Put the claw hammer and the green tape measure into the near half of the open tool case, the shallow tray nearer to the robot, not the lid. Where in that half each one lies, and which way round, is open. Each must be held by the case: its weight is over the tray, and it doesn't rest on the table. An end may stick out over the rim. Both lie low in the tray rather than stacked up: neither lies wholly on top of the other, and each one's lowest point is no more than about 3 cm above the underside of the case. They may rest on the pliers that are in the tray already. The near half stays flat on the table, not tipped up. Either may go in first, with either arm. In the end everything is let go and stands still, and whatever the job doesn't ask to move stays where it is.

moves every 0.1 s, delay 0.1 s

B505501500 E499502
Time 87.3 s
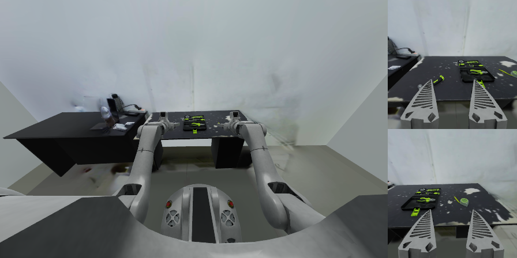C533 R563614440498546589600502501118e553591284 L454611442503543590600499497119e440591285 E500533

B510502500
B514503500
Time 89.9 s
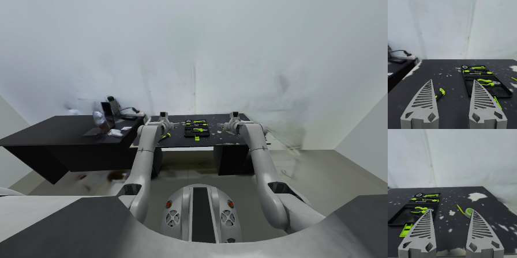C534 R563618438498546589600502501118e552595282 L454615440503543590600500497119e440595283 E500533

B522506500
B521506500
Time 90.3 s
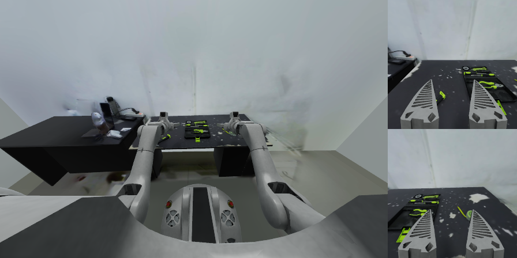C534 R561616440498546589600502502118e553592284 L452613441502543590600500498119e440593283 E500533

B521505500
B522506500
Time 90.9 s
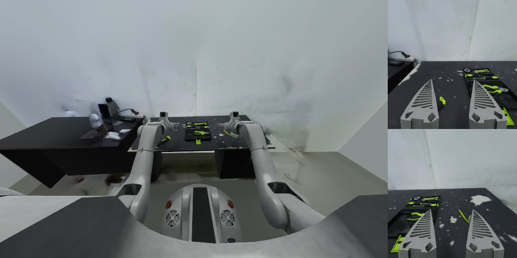C533 R562609439497546589600502502118e554586283 L453606439502543590600500498119e441586282 E500533

B521506500
B521506500
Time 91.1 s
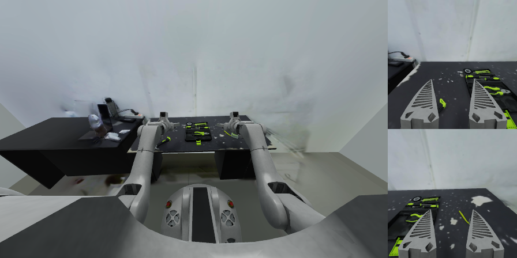C534 R561617437498546589600502501118e551594281 L452614439503543590600500497119e438594282 E500533

B521506500
B522506500
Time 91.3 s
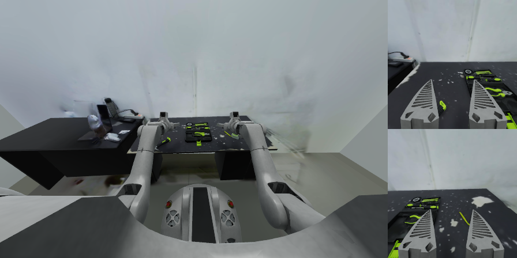C533 R559614440498546589600502501118e550590284 L450611441503543590600500497119e437591284 E500533

B522505500
B522505500
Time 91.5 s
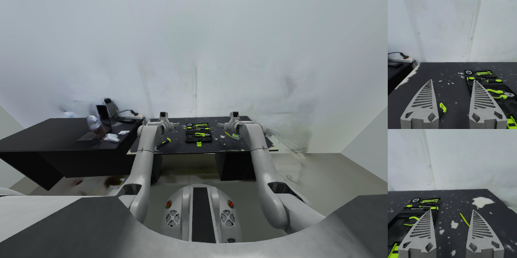C533 R559613440498546589600502501118e549589284 L450610442503543590600500497119e437590285 E500533

B522505500
B521506500
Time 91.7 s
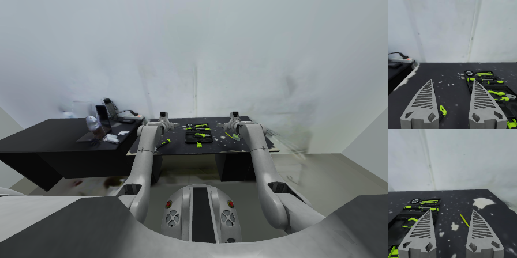C533 R560614442497546589600502502118e552590285 L451611442502543590600500498119e439591284 E500533

B521506500
B521506500
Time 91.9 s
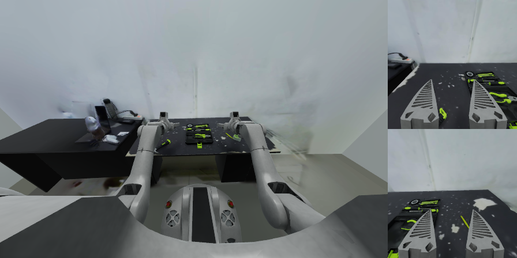C533 R561613441498546589600502502118e552590285 L452610442502543590600500498119e440590285 E500533

B521506500
B522506500
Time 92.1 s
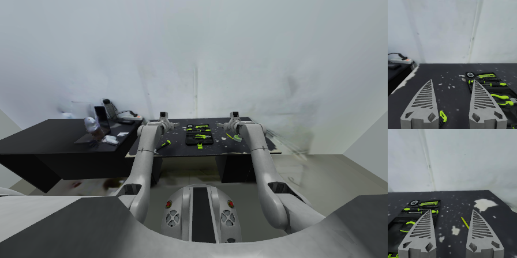C534 R561615439498546589600502502118e553591283 L452612440502543590600500498119e440592283 E500533

B522506500
B522506500
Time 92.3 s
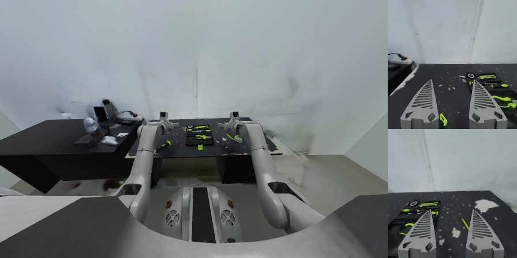C533 R559614438498546589600502502118e550591282 L450611439502543590600500498119e437591281 E500533

B522506500
B521506500
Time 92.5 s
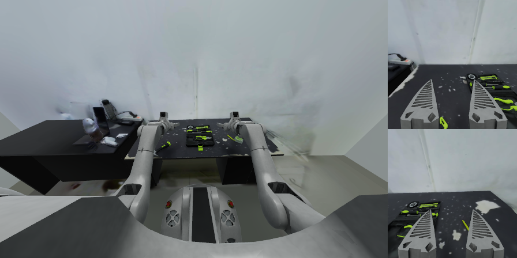C533 R565615438498546589600502501118e555592281 L456612440503543590600500497119e442592282 E500533

B521506500
B521505500
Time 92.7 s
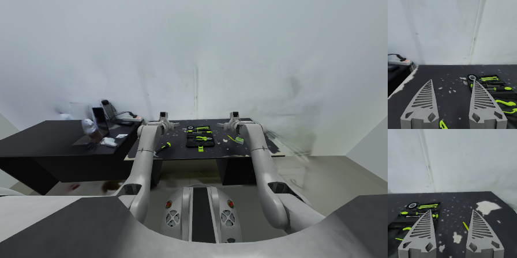C533 R562617445498546589600502502118e553594289 L453614446502543590600500498119e441594289 E500533

B517504500
B512504500
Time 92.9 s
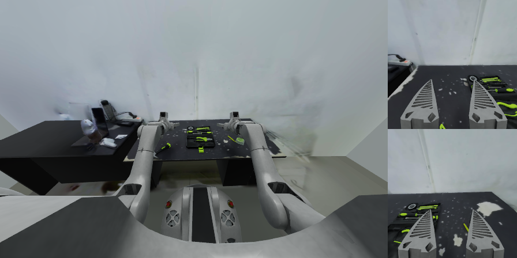C533 R562613441498546589600502501118e553590284 L453610442503543590600500497119e440590284 E500533

B507503500
hold
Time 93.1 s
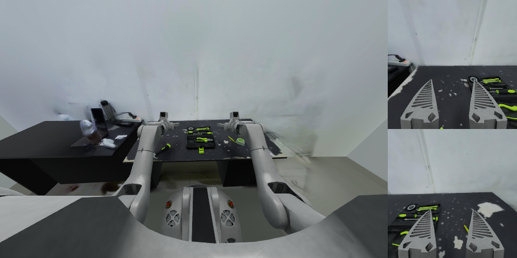C533 R563609440498546589600502501118e554586284 L454606442503543590600500497119e441586284 E500533

hold
hold
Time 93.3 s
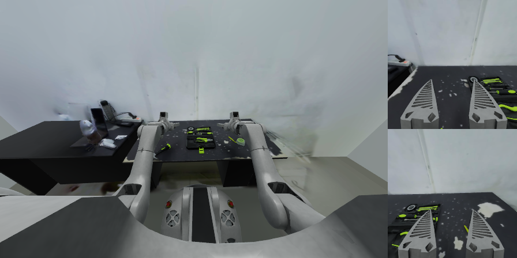C533 R563609440498546589600502501118e554586284 L454606441503543590600500497119e441586284 E500533

hold
R506503497498498500481 L495504491498504501460
R512506494496497499481 L489508483496508502460
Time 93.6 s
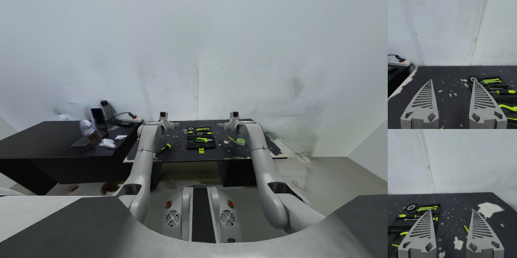C533 R563610439497547588600502502109e555586284 L455606441505544590600500495101e439586283 E500533

R520508491495496498491 L482515474493511503472
R522508490494495498500 L479517470492512503500
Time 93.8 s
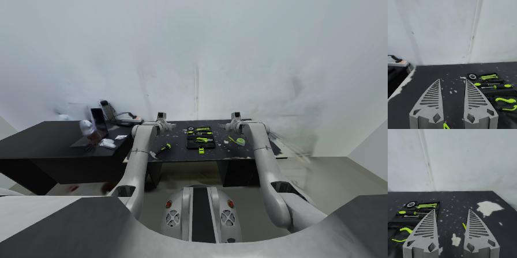C533 R566611438496550587600501504097e558586284 L453607437509546588599501489074e435586282 E500533

R520506492495496499500 L481513476494509503500
R520506491495496499500 L481513476494510504500
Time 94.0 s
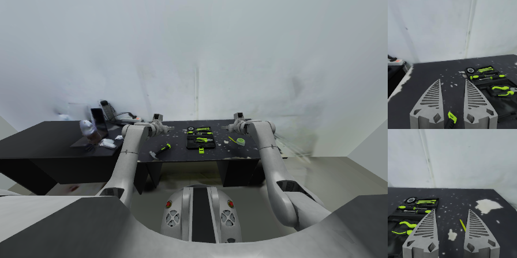C533 R570613436493553584600501507098e562586285 L449610432515551585598502481073e427584280 E500533

R522510489494494498500 L483515472493512503500
R522509491495496498500 L480513477494509503500
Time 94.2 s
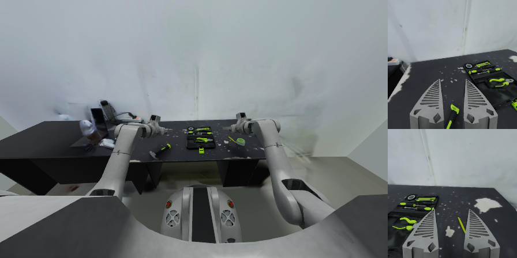C533 R574615434490557581599500512098e568585286 L446613426522555580596503471073e418581278 E500533

R523508491495496498500 L481514476494510503500
R522510488493494499500 L482516472493512503500
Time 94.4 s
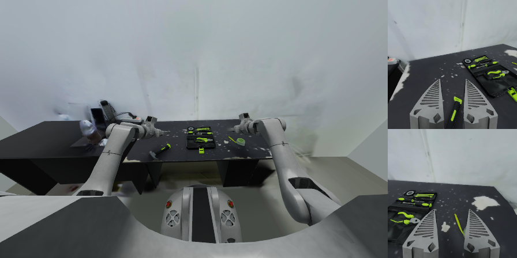C533 R577617432488560579599500515098e574584287 L444615422527559576593503465073e411578276 E500533

R522509490494496498500 L480512477495509504500
R522508490494496498500 L481512477495510503500
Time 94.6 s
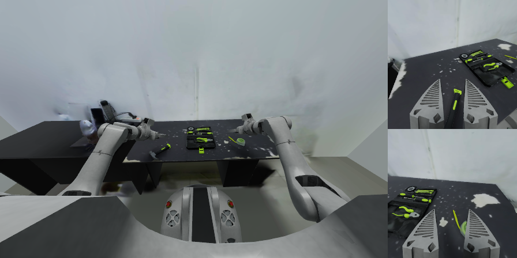C533 R583619430487563576598499518098e579583288 L439618417531562572591504458073e406574274 E500533

R521511488493494499500 L482514473493512503500
R523508491495496498500 L481512478494509503500
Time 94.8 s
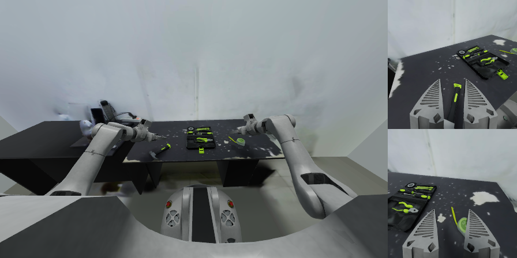C533 R586621427484567572597500522098e583582288 L437620412536566566587503450073e401570273 E500533

R522508491495496498500 L483511477494510503500
R518508491495494499500 L485513475494511503500
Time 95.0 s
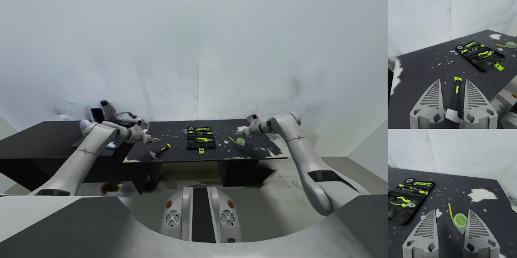C533 R589623425483570569597499525098e588580289 L435622407539569561583502444073e397565272 E500533

R521506492495495498500 L482511478495509503500
R514502496497498499500 L490507487497505501500
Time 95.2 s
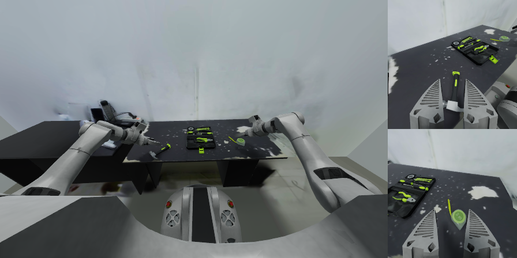C533 R593625423481573566596499529098e592578289 L431624403541572556579502439073e394562271 E500533

R510501497498498499500 L492506489497505501500
R508503496498497500500 L494507488497506501500
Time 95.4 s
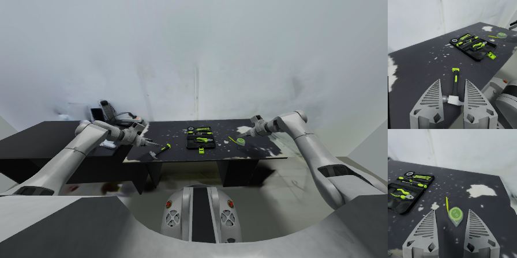C533 R595626422481574565596499530098e594576290 L430626401543573553577501436073e392559271 E500533

R509503496498498500500 L492504490498505501500
R508502498498498499500 L494503492498504501500
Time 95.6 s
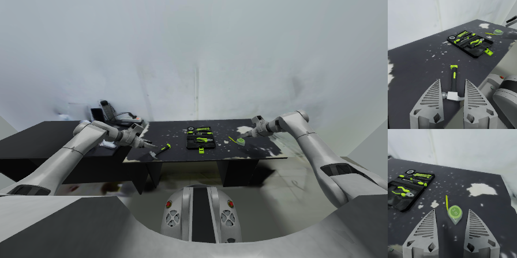C533 R598627421480575563595499531098e596575290 L428627399544574551575501434073e391558271 E500533

R505501498 L495503493498503501500
R505500499499499500500 L495501495499502501500
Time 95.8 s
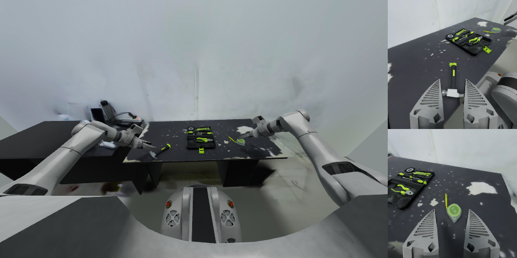C533 R598627421480576562595499532098e597574290 L427628397544575548573500432073e391556271 E500533

R504501498499499500500 L496501495499502500500
R504501499499498500500 L497502494498503500500e495489501
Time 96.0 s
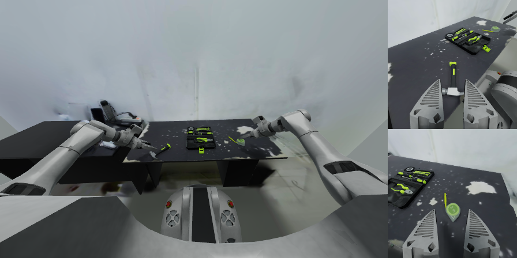C533 R599628420480576561595499532098e598574290 L426628396545576547572500431073e390555271 E500533

R504501499e509493501 L497503494498503501500e494488502
R503500499499499500500 L494499498
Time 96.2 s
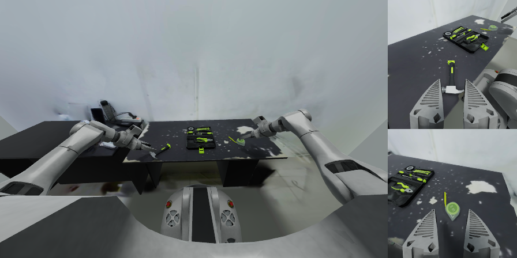C533 R599628420478577560594500534098e599573290 L426629394546577545571499429073e389553272 E500533

R505499500 L497499500
R502498501
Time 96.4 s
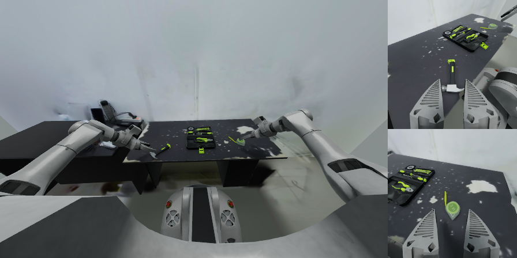C533 R601628420479577560594499534098e600572290 L425629394545577545570500429073e389552272 E500533

hold
hold
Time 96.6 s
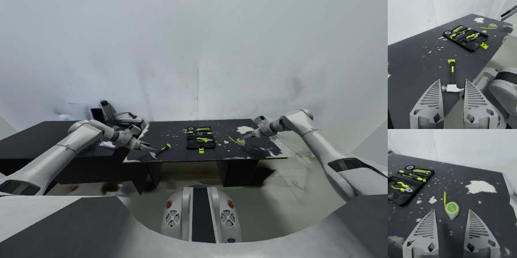C533 R601628420479577560594500534098e600572291 L426628394545577545570500429073e389553272 E500533

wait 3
R498509506 L504509505
R496519512 L508519509
R494525518 L512525514501501499500
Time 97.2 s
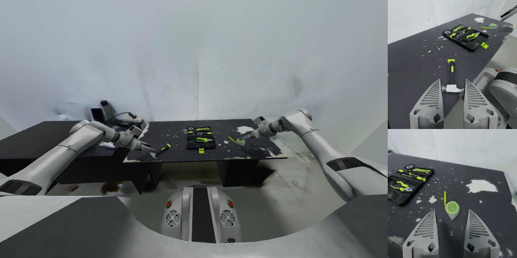C533 R600632421478578559594501534098e599572292 L427633395546577544570499429073e390554273 E500533

R495527521 L513527518
R496518516 L509518514
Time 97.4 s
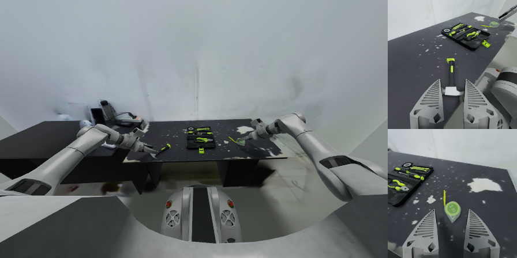C533 R599637424478578559594500534098e597572294 L429637397546577544570499429073e392556275 E500533

R497512513 L507511511
R498514513 L506514510
